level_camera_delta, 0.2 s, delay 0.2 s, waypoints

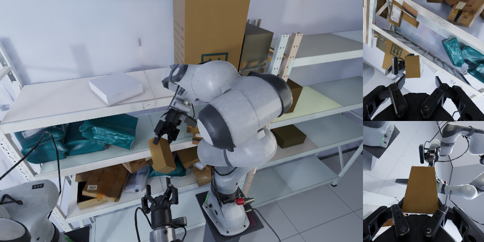R -92 629 642, -43 67 -60, -46 -74 -49, 85. L -93 679 494, -16 -26 95, -88 48 -1, 88. Camera 907, 0 61 80, 100 0 0

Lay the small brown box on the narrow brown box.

R506504501491514514460 L524503501500502503499
